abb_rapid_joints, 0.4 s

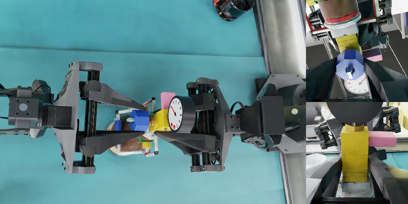R joints 10 3 52 18 -62 -10, -43 -19 212, 7 99 10, 100 -7 0, 26. L joints -4 -5 52 -2 -50 -165, -39 25 219, -7 -100 0, 97 -7 25, 29. Camera -114 199 696, 19 -38 -90, -9 -92 37
T_ROB_R: MoveAbsJ [10.4,2.9,51.5,18.0,-61.9,-10.5], vmax, fine, tool0;
T_ROB_R: g_MoveTo 25.5;
T_ROB_L: MoveAbsJ [-4.5,-4.6,52.5,-1.6,-49.6,-164.9], vmax, fine, tool0;
T_ROB_L: g_MoveTo 29.3;

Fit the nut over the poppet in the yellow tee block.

T_ROB_R: g_MoveTo 0.0;
T_ROB_L: MoveAbsJ [-4.5,-4.0,51.6,-1.6,-49.6,-164.9], vmax, fine, tool0;
T_ROB_L: g_MoveTo 0.0;
